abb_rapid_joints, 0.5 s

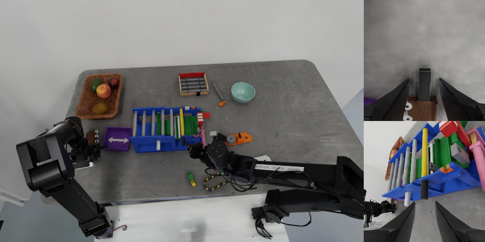R joints 57 67 29 11 15 67, 236 -34 143, 69 54 -47, 0 -65 -76, 28. L joints 17 100 59 -46 -2 -174, 283 401 17, -1 7 -100, -18 98 7, 40. Camera -134 23 865, 57 -4 -82, -8 -100 -1
T_ROB_R: MoveAbsJ [56.7,67.1,28.9,10.7,15.2,67.5], vmax, fine, tool0;
T_ROB_R: g_MoveTo 28.5;
T_ROB_L: MoveAbsJ [17.0,100.2,59.0,-46.1,-2.1,-173.9], vmax, fine, tool0;
T_ROB_L: g_MoveTo 40.0;

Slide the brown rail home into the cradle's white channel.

T_ROB_R: g_MoveTo 28.1;
T_ROB_L: MoveAbsJ [17.0,100.4,59.0,-46.1,-2.1,-173.7], vmax, fine, tool0;
T_ROB_L: g_MoveTo 0.0;
